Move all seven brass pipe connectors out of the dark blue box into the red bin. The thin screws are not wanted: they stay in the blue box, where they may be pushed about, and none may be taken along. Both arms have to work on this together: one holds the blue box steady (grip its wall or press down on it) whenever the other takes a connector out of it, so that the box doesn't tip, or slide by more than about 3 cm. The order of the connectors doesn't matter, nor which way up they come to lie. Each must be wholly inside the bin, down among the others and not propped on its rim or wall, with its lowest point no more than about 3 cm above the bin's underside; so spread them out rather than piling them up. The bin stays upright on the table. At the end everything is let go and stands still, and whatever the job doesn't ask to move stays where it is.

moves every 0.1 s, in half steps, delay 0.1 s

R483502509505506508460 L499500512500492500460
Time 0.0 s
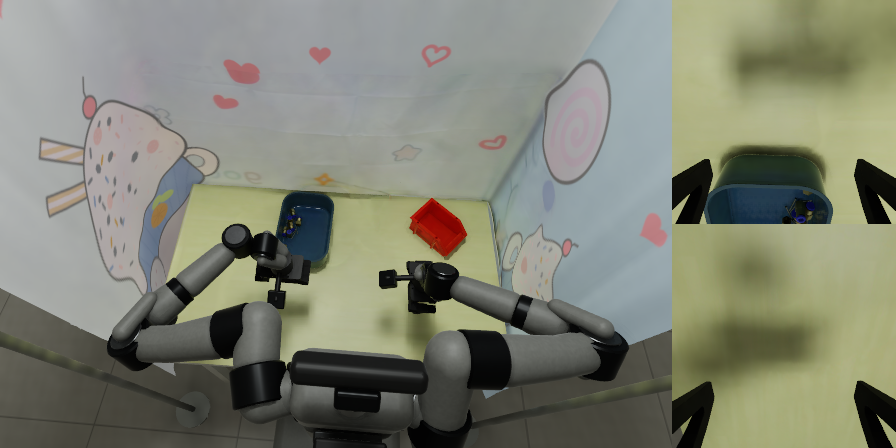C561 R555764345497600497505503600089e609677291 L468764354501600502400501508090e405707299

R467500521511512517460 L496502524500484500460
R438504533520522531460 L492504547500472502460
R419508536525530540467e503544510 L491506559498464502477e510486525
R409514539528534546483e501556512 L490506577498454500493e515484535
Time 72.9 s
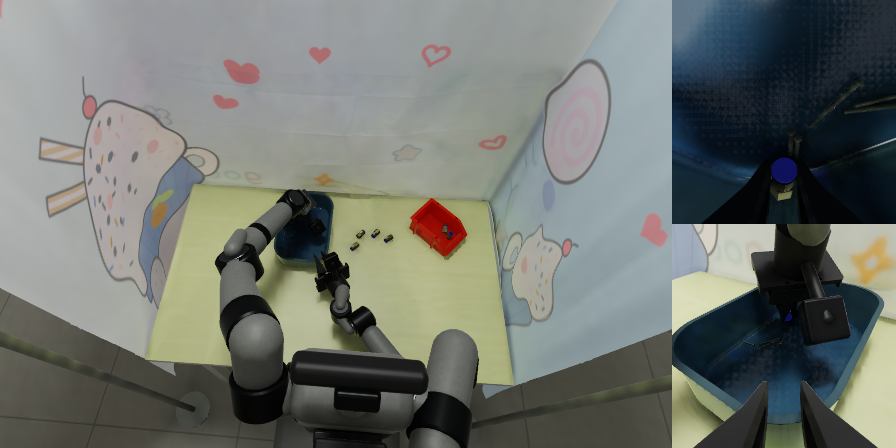C561 R490777382453517587588500547020e561757271 L468794424475593525428499431016e451703339

R499518492 L500500500500500500485
R499518492 L504486496
R499518492 L507470491
R499518492 L507456487496500498490
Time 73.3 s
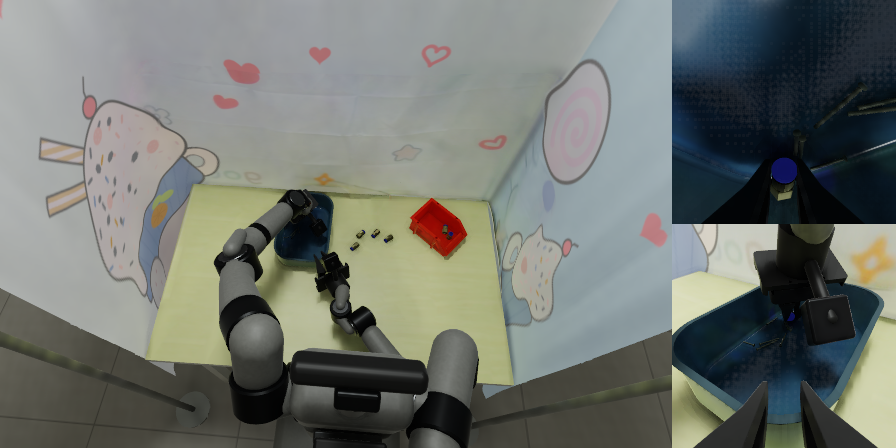C561 R490777382453517587588500547020e561757271 L470793423476594526427500431016e450702338

R499518492 L503442490496498496490
R499518492 L521426480491498493490
R499518492 L538418469487498489490
R499518492 L575434462489500489490
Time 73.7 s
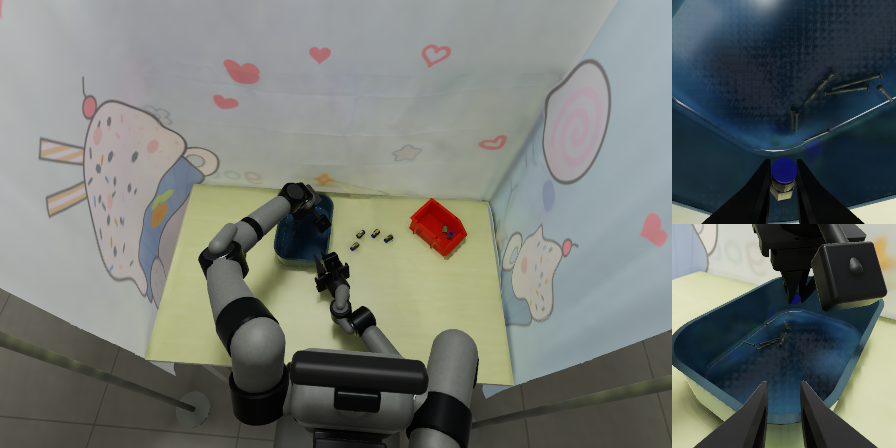C561 R490777382453517587588500547020e561757271 L475781419481596521427500431016e444696337

R499518492 L605458454489500491490
R499518492 L626488442492500495490
R499518492 L636504437498502500490e537528509
R499518492 L638506439502502506490e551532512
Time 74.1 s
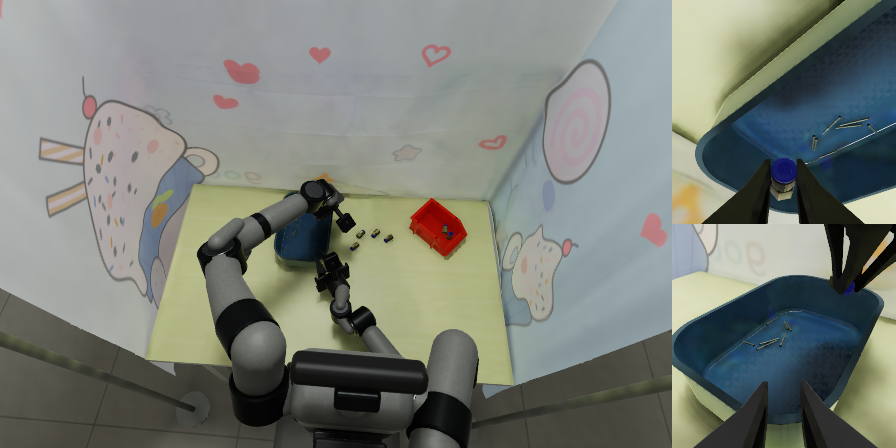C561 R490777382453517587588500547020e561757271 L494773411485597517428501430016e446693338

R499518492 L634512442507502508490
R499518492 L634514440509502509490
R499518492 L634512442509502509490
R499518492 L609536455507504508490
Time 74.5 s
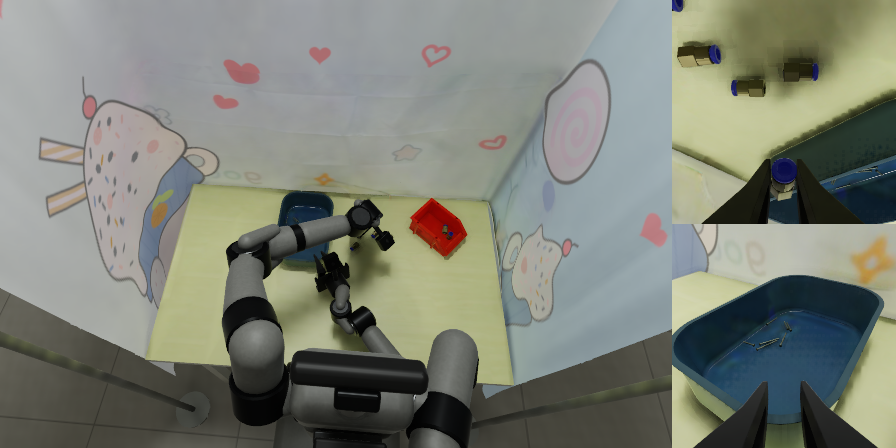C561 R490777382453517587588500547020e561757271 L521775400479595522428501430016e458699340

R499518492 L576562468504502506490
R499518492 L527584484
R499518492 L506586494
R499518492 L496562502e523522492
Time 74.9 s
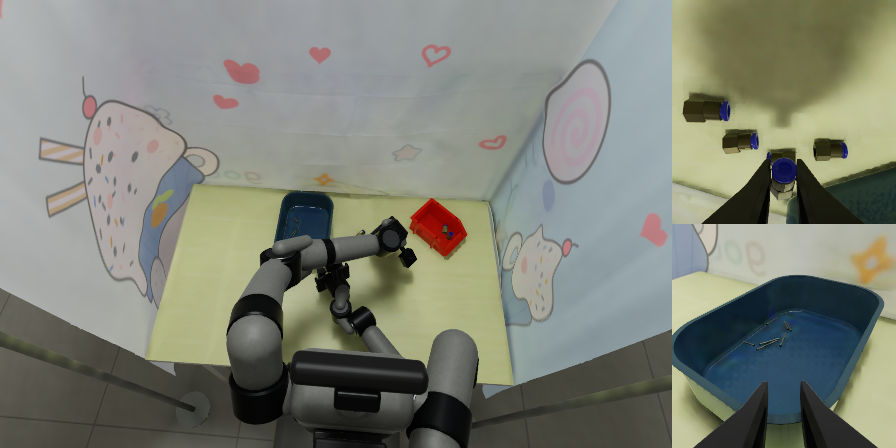C561 R490777382453517587588500547020e561757271 L533787395476594525428500431016e473706339

R499518492 L496542500
R499518492 L506516498
R499518492 L508506495
R499518492 L504504494
